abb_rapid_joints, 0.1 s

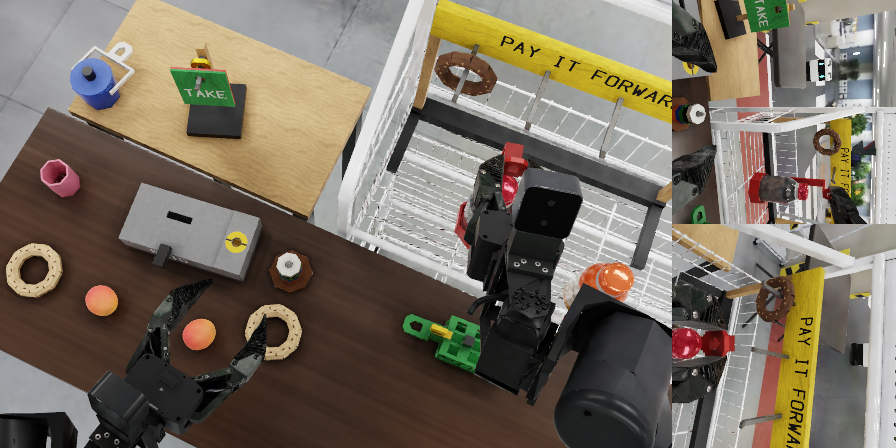R joints -33 -15 40 -115 -72 52 -69, 542 25 232, 84 17 -51, 20 -98 1, 26. L joints 22 81 -56 -124 29 -41 55, 299 259 142, 96 -14 -25, -15 -99 -1, 74. Camera 190 89 985, 27 12 -96, 40 -92 0
T_ROB_R: MoveAbsJ [-32.7,-14.6,40.4,-115.5,-72.1,52.2,-69.3], vmax, fine, tool0;
T_ROB_R: g_MoveTo 25.7;
T_ROB_L: MoveAbsJ [22.3,81.1,-56.4,-124.0,29.4,-41.5,55.3], vmax, fine, tool0;
T_ROB_L: g_MoveTo 74.2;

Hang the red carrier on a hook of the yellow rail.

T_ROB_R: MoveAbsJ [-35.2,-6.0,40.3,-106.5,-67.4,47.5,-76.1], vmax, fine, tool0;
T_ROB_R: g_MoveTo 12.1;
T_ROB_L: g_MoveTo 75.2;
